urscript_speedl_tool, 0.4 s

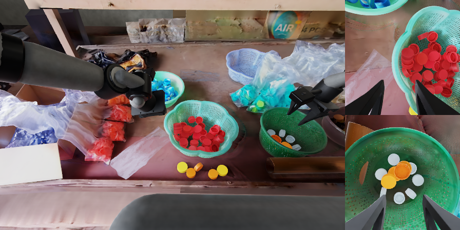R 407 411 384, -27 96 -4, -32 -5 95, 45. L -45 402 405, 32 83 45, 95 -30 -12, 37. Base. Camera 565, 0 72 69, 100 0 0

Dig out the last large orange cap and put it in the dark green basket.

halt
